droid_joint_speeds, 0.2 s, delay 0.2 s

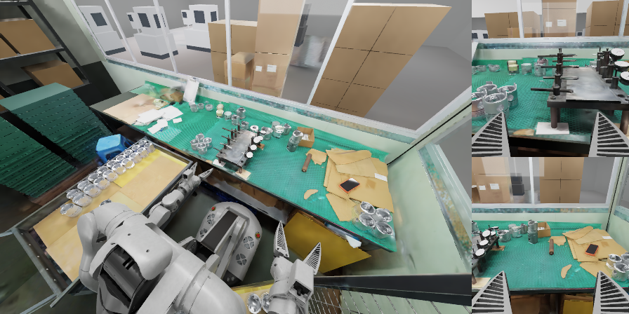R joints -134 -10 136 -167 140 -71 -7, 266 -345 612, 93 -3 -37, -3 -100 1, 119. L joints 130 -3 -3 -147 0 24 4, 474 281 349, 96 12 -24, 12 -99 -2, 119. Camera 65 -213 1157, 56 32 -76, 49 -87 0

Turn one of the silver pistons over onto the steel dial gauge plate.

[0.00, 0.00, 0.00, 0.00, 0.00, 0.00, 0.00, 0.01, -0.84, 0.53, 0.06, 0.68, -0.94, 0.22, 1.02, 0.01]
